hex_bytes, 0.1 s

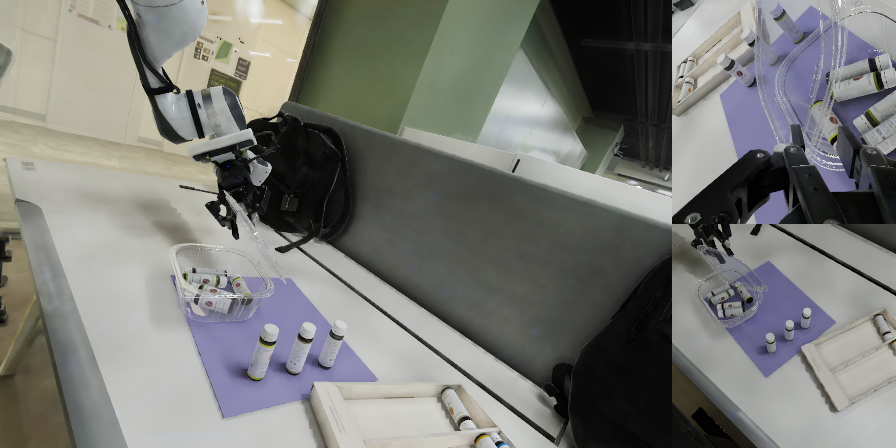R -110 236 659, 48 49 -72, -80 59 -12, 30. Camera 345, 9 24 97, 94 -34 0

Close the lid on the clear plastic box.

80D83881C7F280E8E6A83
